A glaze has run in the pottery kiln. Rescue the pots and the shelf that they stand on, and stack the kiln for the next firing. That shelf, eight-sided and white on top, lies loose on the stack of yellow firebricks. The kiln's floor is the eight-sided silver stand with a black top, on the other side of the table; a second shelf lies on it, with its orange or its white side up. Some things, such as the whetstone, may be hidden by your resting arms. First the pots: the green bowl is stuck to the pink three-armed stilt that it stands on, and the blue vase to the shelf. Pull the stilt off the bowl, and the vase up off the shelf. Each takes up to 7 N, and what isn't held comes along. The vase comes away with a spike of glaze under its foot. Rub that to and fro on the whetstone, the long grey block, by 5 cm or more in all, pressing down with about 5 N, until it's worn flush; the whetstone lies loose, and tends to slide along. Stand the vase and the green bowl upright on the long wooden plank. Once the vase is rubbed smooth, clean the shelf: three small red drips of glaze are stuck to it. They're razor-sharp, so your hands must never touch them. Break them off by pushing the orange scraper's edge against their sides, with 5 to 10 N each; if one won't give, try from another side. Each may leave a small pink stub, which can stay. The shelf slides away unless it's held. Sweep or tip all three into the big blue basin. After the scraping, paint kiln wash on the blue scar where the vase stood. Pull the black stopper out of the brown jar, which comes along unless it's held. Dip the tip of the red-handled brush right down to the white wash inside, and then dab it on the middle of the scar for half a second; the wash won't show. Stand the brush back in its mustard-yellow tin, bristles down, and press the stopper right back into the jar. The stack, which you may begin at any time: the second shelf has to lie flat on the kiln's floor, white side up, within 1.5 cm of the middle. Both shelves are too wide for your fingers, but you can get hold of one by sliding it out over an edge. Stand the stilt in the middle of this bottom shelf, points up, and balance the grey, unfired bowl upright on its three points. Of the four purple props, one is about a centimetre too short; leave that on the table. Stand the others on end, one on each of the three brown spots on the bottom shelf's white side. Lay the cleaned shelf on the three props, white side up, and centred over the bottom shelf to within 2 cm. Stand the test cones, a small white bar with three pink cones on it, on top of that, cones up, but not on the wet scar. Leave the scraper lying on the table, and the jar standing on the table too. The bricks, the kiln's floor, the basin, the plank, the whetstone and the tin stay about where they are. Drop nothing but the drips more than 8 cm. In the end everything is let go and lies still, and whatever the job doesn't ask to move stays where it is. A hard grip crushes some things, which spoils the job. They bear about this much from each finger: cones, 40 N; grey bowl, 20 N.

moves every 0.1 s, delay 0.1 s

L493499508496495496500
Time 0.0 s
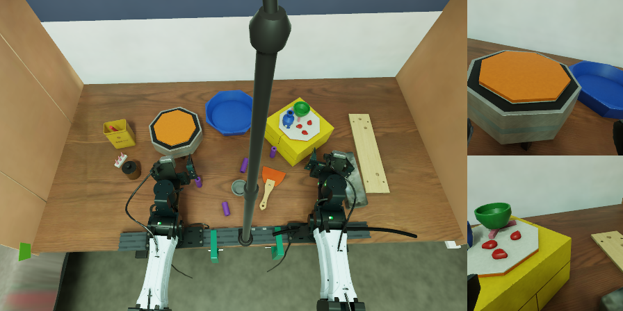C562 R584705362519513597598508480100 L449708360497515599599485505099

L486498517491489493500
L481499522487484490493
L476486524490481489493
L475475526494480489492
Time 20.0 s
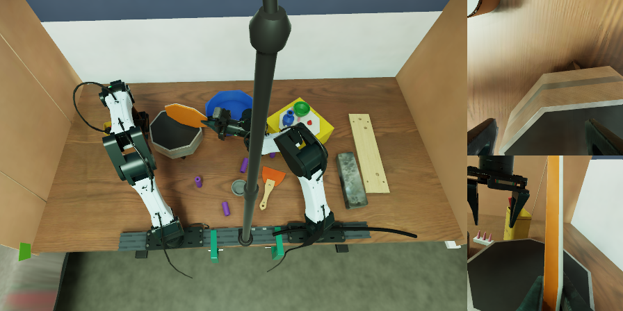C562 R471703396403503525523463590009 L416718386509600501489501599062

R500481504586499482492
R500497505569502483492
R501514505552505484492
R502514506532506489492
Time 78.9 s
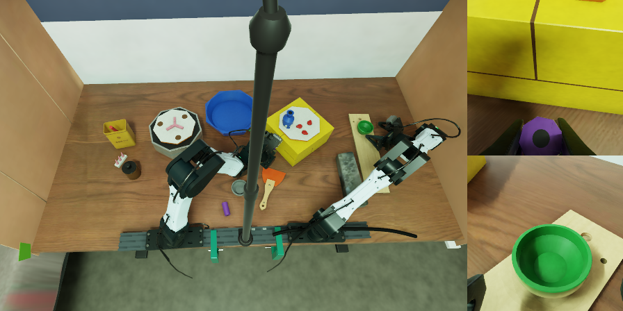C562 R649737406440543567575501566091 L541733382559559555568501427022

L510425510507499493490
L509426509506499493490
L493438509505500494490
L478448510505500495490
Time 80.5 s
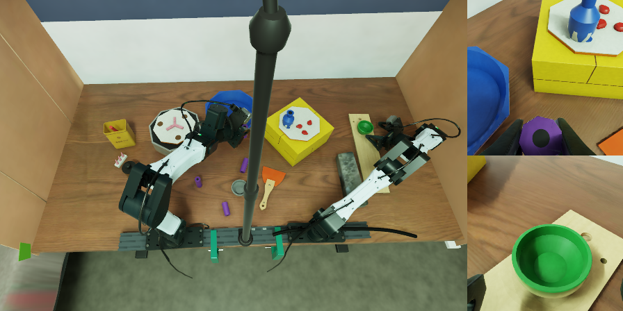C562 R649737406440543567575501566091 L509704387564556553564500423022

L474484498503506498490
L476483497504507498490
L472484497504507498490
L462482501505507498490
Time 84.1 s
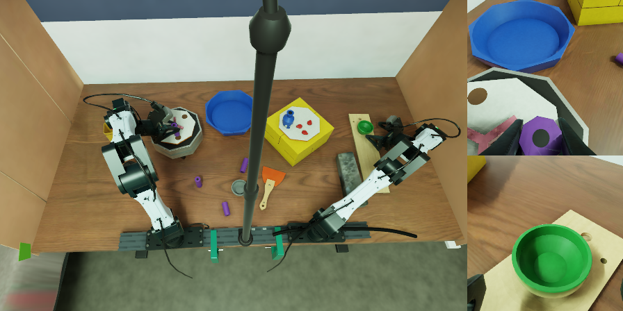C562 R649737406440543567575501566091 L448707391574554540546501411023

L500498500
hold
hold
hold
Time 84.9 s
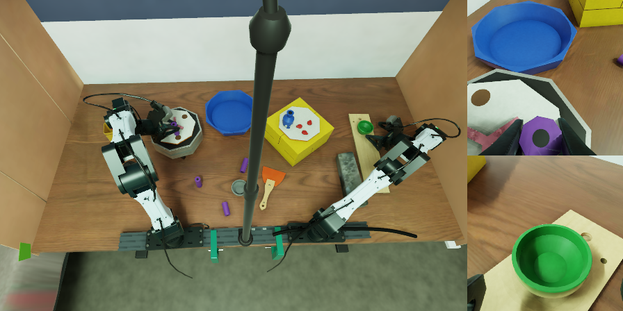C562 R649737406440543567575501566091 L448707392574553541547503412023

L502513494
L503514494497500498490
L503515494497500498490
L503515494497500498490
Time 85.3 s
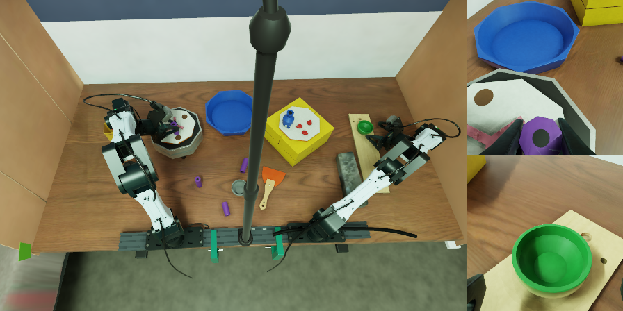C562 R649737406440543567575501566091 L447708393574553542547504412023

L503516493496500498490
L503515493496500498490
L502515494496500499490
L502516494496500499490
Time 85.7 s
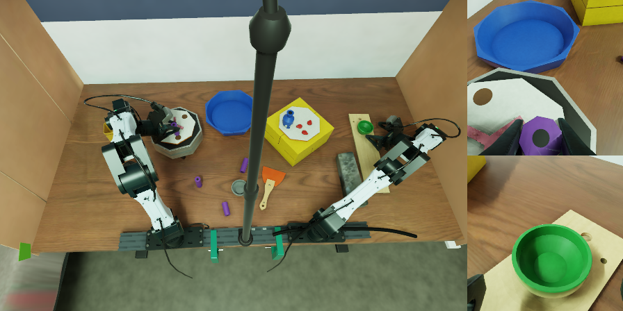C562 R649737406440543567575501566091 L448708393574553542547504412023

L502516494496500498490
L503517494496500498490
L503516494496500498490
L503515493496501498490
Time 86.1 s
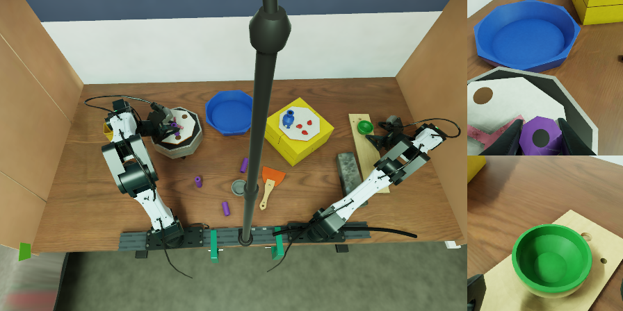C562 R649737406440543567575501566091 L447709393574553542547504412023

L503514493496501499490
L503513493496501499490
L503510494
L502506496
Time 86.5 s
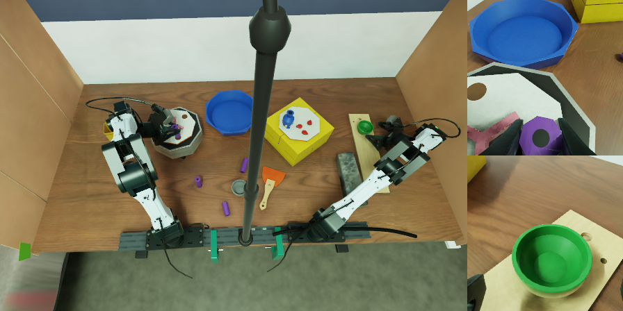C562 R649737406440543567575501566091 L448712392575553540547501412023

L501504498
L500502499
hold
hold
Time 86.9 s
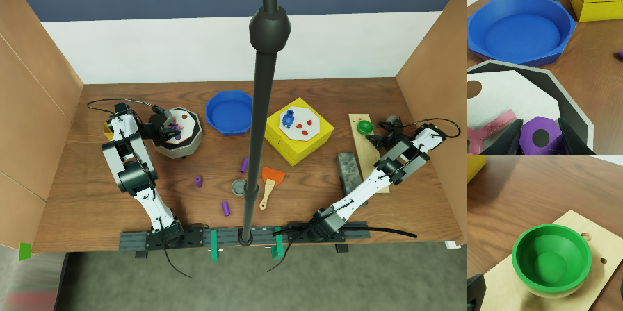C562 R649737406440543567575501566091 L448712391575553540546501411023

hold
hold
L500501500500499500526
L500501500500499500526
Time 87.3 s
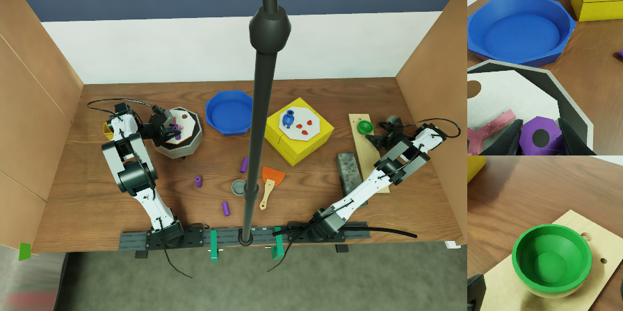C562 R649737406440543567575501566091 L448712391575553540546501411030

L500500499499499500517
hold
L499498501
L499498501
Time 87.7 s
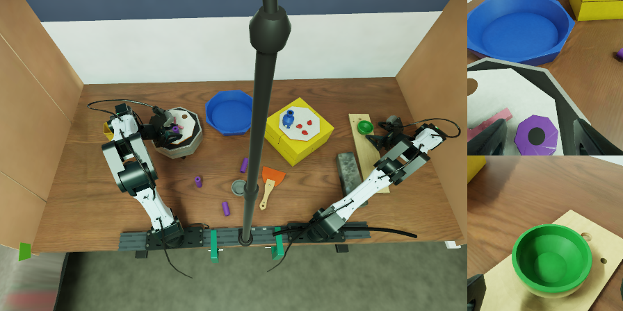C562 R649737406440543567575501566091 L448713391575553539547499412047

L500498501
hold
hold
hold
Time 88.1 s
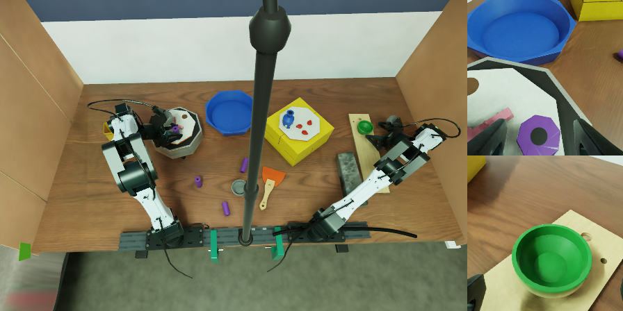C562 R649737406440543567575501566091 L448713391575553540547499412047

hold
hold
hold
hold
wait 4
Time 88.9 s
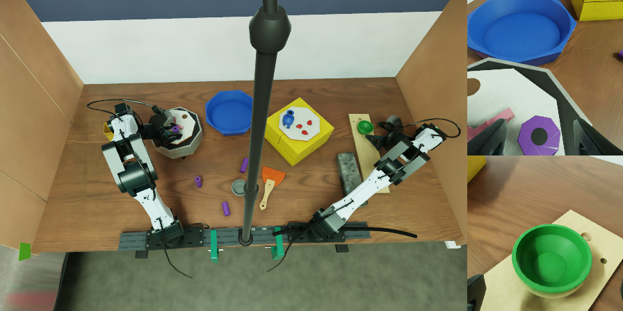C562 R649737406440543567575501566091 L448712391574553540547500412047

hold
L495490501502500501500
L491479501503500501500
L485480499503500502500
L477484501505500502500
L475488498505501502500
L475491497505501502500
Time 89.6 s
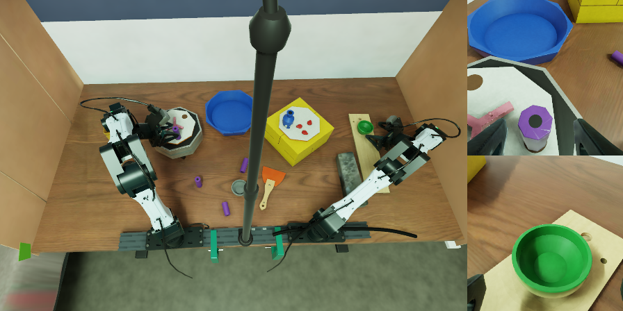C562 R649737406440543567575501566091 L444708388575554539548497413047

L478496487502499505500
L481500475497497508500
L486501472495497508500
L494502464493496510500
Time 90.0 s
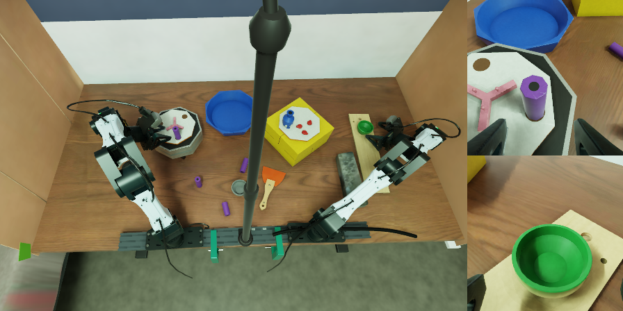C562 R649737406440543567575501566091 L439706381571558541551498414047

L498507461491495511500
L499508465490494509500
L507510469488494509500
L515514469487493508500
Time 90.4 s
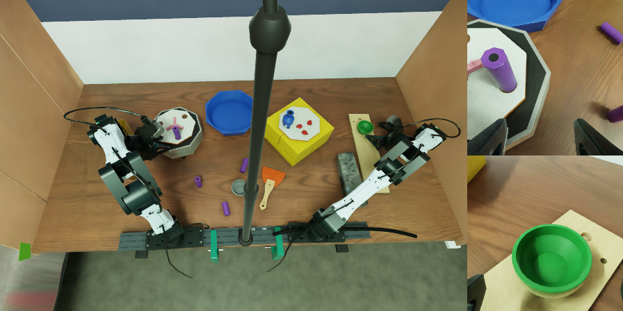C562 R649737406440543567575501566091 L440706370562568540555499416047

L520515470486493508500
L526514474486492508500
L529516478485491508500
L529517480484489507500
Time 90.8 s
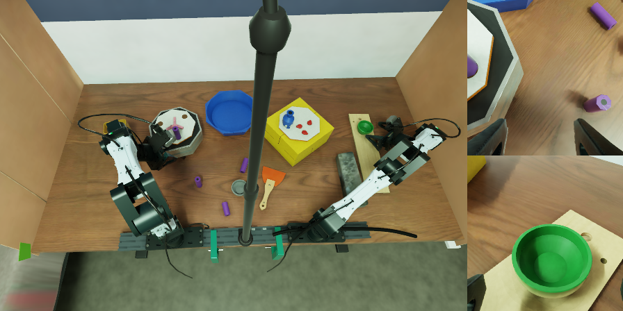C562 R649737406440543567575501566091 L451710361552578535559497419047

L530518483482487507505
L531519485482486508505
L529518487482485508500
L528519490482484509500
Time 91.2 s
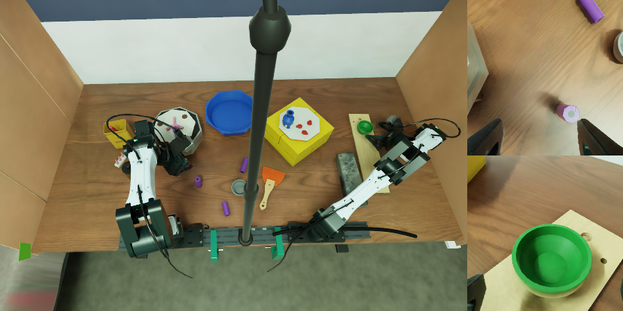C562 R649737406440543567575501566091 L462713356544585528563493422052

L529521495481483511500
L528522496482483511500
L528520501483482512500
L529516506485482513500
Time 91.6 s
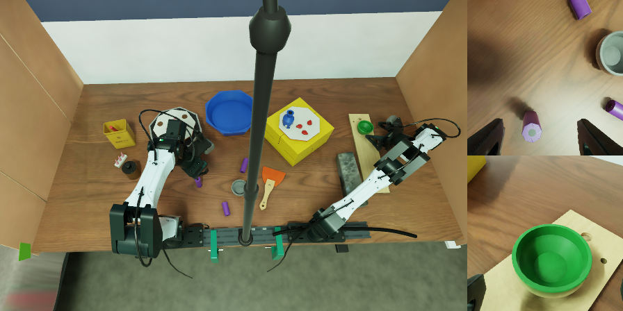C562 R649737406440543567575501566091 L475719353534593516569487429052

L530510511489483512500
L532506517491483512500
L533507518492484512500
L533510517491485512500
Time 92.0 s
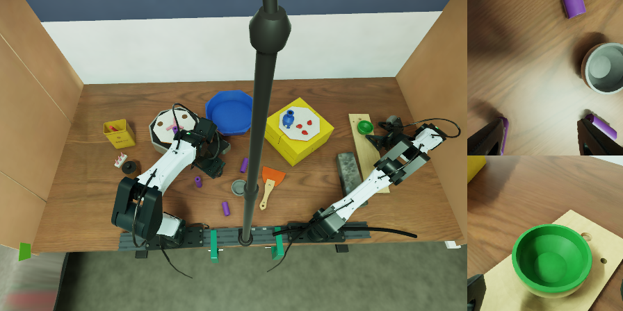C562 R649737406440543567575501566091 L487723354522597506578487438052

L532512517490485513500
L534512520490486513500
L532512521491487512500
L531514524491488513500
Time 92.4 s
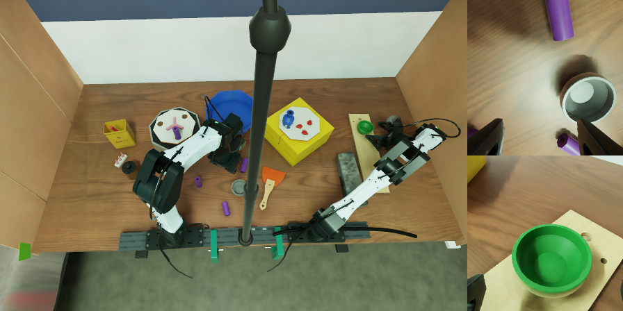C562 R649737406440543567575501566091 L499727358511599495585488449052

L528514526491488513500
L527514527493489512500
L517511520496492508500
L512509519497494507500
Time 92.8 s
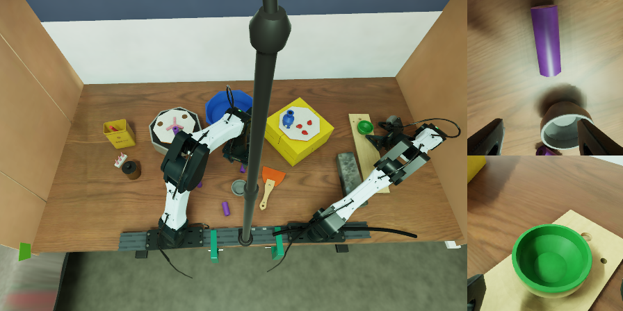C562 R649737406440543567575501566091 L508731364501599484591493458052

L509507518496495507500
L510510520497496507500
L507511518497496507500
L505510516497497506500
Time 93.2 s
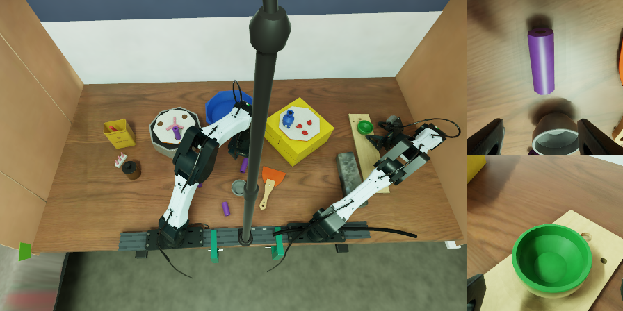C562 R649737406440543567575501566091 L511732368497598479593495463052

L504509515498498505500
L503509514498498505500
L503510512498498506500
L503510513498498506500
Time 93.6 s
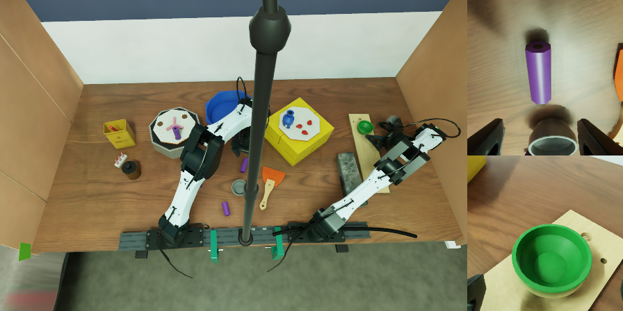C562 R649737406440543567575501566091 L513732371495597476593496464052

L502510511498498505500
L500509509499499504500
L499508506500499503500
L498508505500500503500
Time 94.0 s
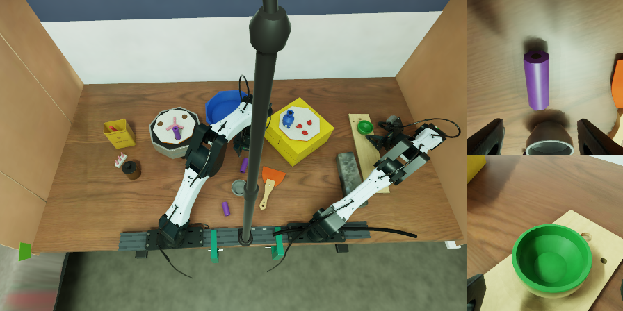C562 R649737406440543567575501566091 L514733372493597475594497466052

L498508505500500503500
L498508505500500503500
L498507504500500503500
L498504503
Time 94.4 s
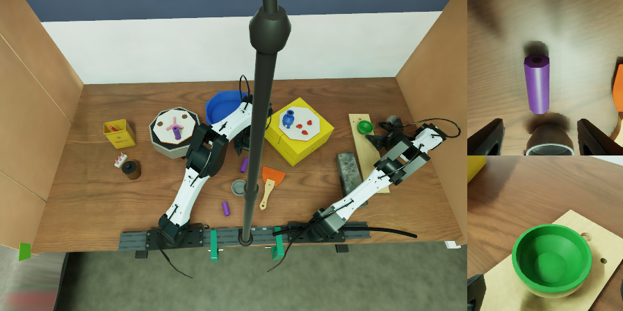C562 R649737406440543567575501566091 L514735373492596474594499465052

L498501502
L499500502
hold
hold
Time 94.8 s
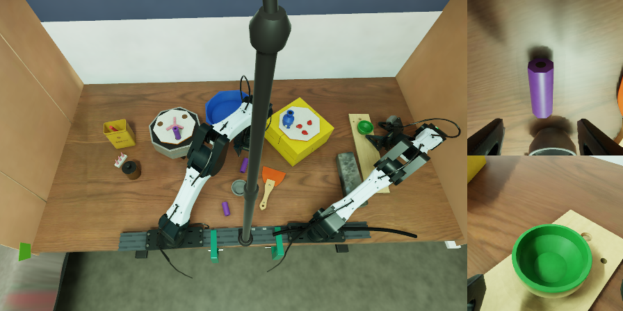C562 R649737406440543567575501566091 L513735373491596475594500465052

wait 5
L498511499499499500500
L497520499499498501500
L496524497498498502500
L494526493496498502500
L494525493497498502500
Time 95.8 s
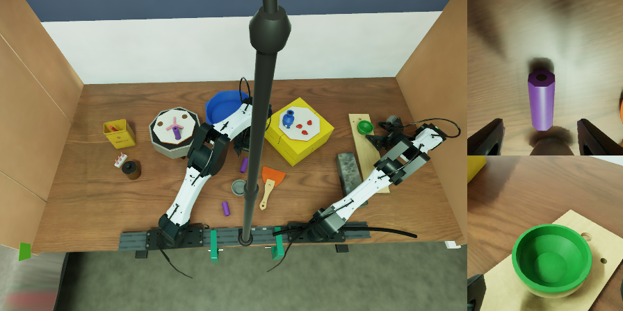C562 R649737406440543567575501566091 L513740374491597475594500467052

L495521494497498502500
L495518494497498502500
L496517494
L496516494
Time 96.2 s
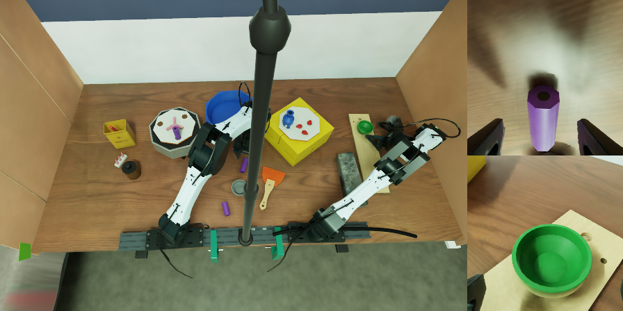C562 R649737406440543567575501566091 L513744374491596475595501468052

L497516494
L496514493
L497512493498500500500
L497510494
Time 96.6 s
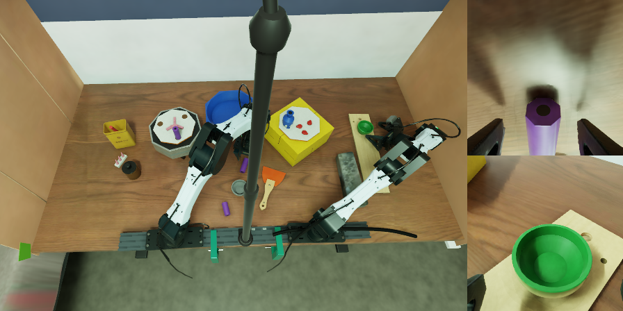C562 R649737406440543567575501566091 L513746374491596475595501469052

L498508494
L498507495
L499507495
L499507495
L499506495
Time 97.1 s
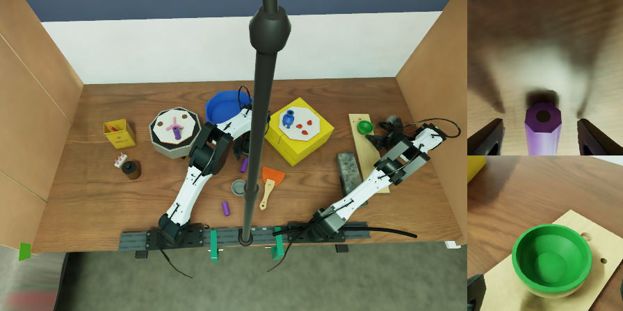C562 R649737406440543567575501566091 L513747374491596475595501469052

L499505495
L499505495
L498505495
L498503496
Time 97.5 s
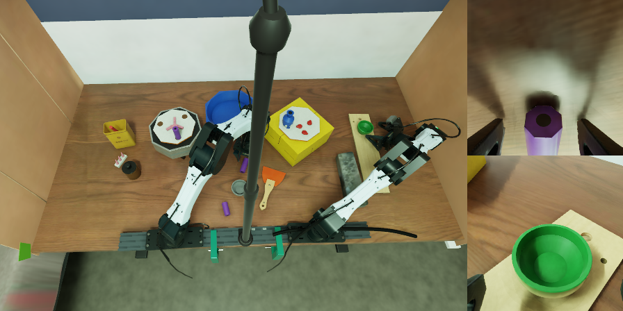C562 R649737406440543567575501566091 L513748374491596474595501469052

L499501498
hold
hold
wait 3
L501500500501500499460
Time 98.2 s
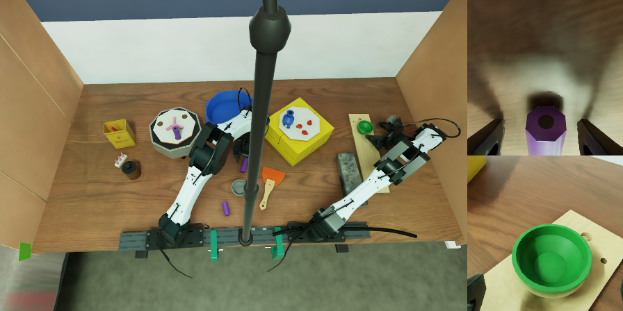C562 R649737406440543567575501566091 L512749373490596474595501469052

L501500500501500499460
L500498499501500500477
L499498500501501501488
L499498500501501501488
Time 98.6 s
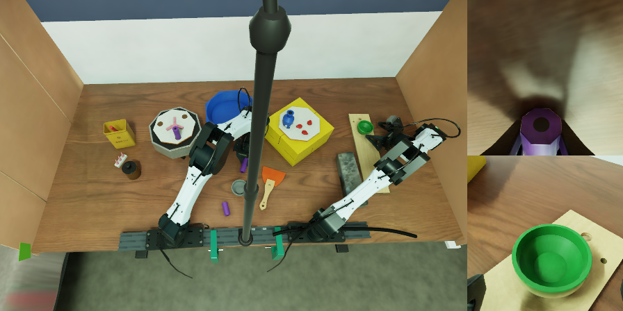C562 R649737406440543567575501566091 L513749373492596473595500469021

L499498500501500500488
hold
hold
hold
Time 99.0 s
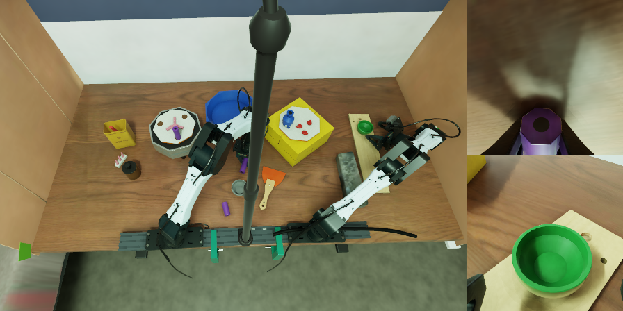C562 R649737406440543567575501566091 L513749373492596473595500469021

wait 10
L503484504502500499490
L505469507504500497490
L507459507504500496490
L509452510506500495490
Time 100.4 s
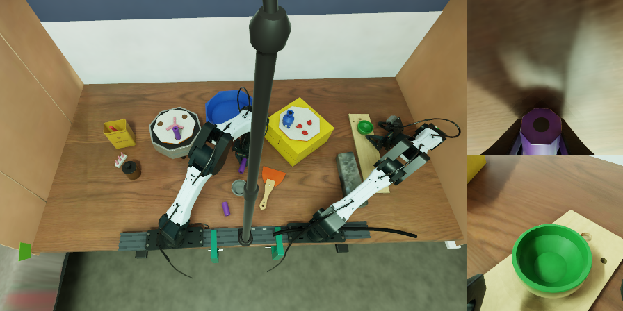C562 R649737406440543567575501566091 L512745372490596473595501469021

L495453518512500494490
L480458525517500493490
L467457531521500492490
L461457532522500493490
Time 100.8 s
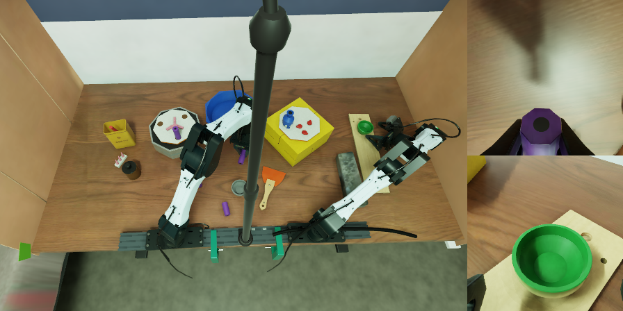C562 R649737406440543567575501566091 L508730379498599490595499470021

L461459529522502494490
L462461526521503495490
L460463525521503495490
L459463525521503495490
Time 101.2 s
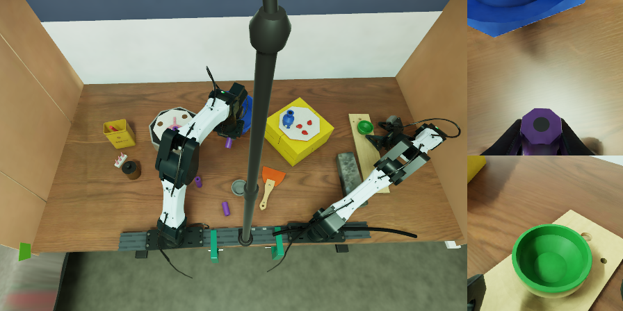C562 R649737406440543567575501566091 L495716390507598518596499471021

L457465523521504495490
L457466522521504495490
L461471517519505495490
L466476514516506495490
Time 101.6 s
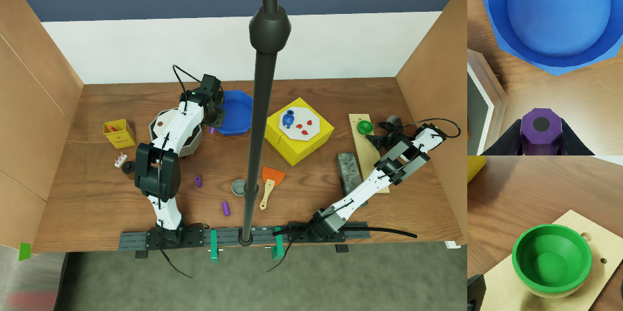C562 R649737406440543567575501566091 L478704399510589544596502474021

L474482510513507495490
L475485510513507494490
L474486509514507493490
L475487508513507493490
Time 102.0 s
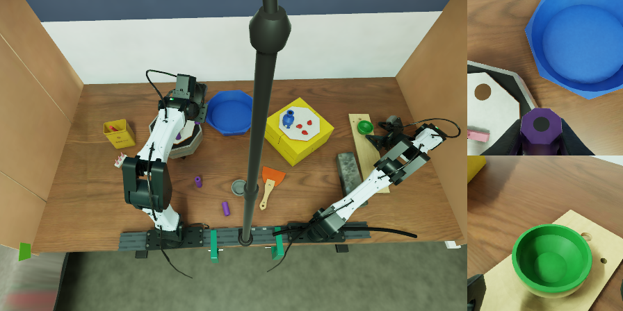C562 R649737406440543567575501566091 L466698404514579560596503474021

L475489507513508493490
L474491507514508493490
L475493506513508493490
L475498504513509493490
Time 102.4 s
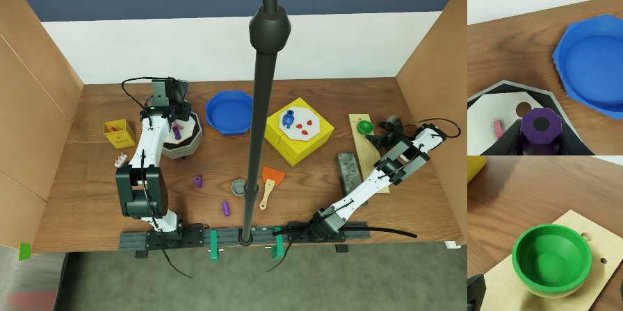C562 R649737406440543567575501566091 L452694407516567572597503475021

L474502504515509493490
L476505502514509493490
L479512499512510493490
L481516499512510492490
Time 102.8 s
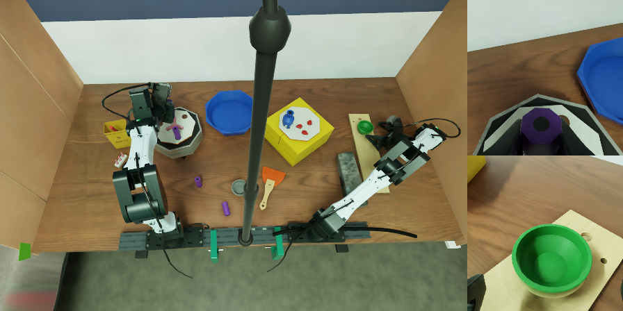C562 R649737406440543567575501566091 L439695410519552583597504475021

L483521499510510492490
L491523499505509492490
L495525499503509493490
L496521499505509494490
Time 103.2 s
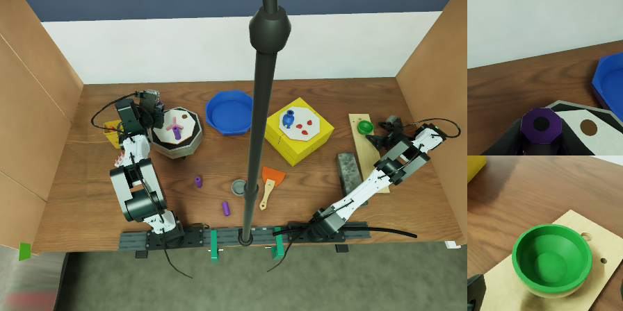C562 R649737406440543567575501566091 L432698410523540589596504473021

L494519498505507494490
L497521497502507493490
L499519498501507493490
L500516499501506494490
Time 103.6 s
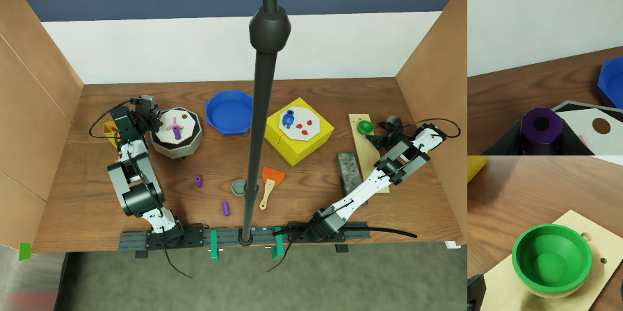C562 R649737406440543567575501566091 L428701409526532591596505471021

L500515499501506494490
L499515499500505494490
L498516498500505494490
L500515498500505494490
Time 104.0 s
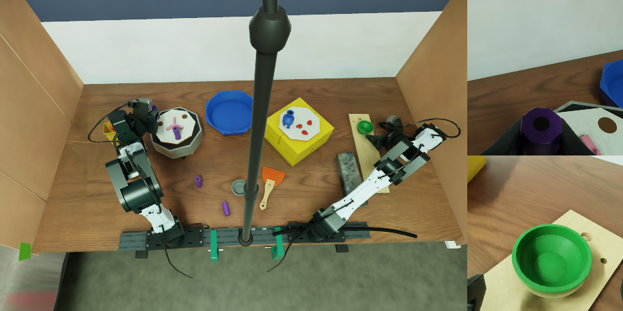C562 R649737406440543567575501566091 L426703409527527592595505471022

L502514499498505495490
L505512499497505495490
L505510500498504496490
L504510500498504496490
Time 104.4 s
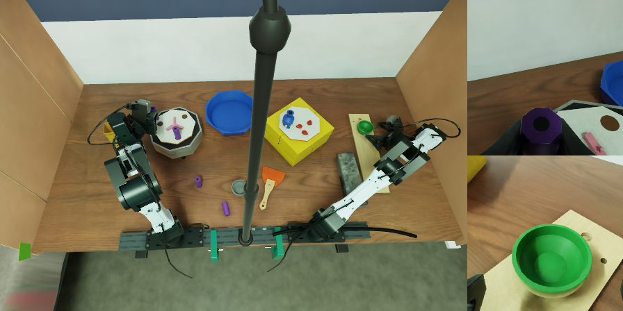C562 R649737406440543567575501566091 L425703409528526592595504470022

L504511500497504496490
L503508500498504497490
L502503500499502498490
hold
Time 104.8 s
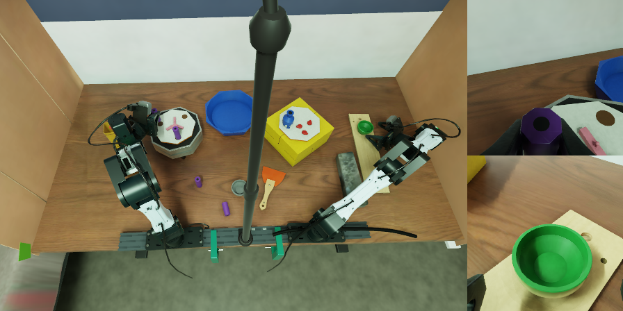C562 R649737406440543567575501566091 L426706409531527591594501467022

hold
hold
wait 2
L499504501
L499508501
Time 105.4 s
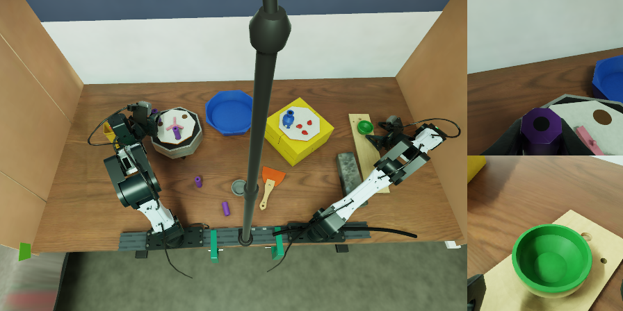C562 R649737406440543567575501566091 L427707409532528591594500467022

L499510501
L500509500
L501509498
L501509498
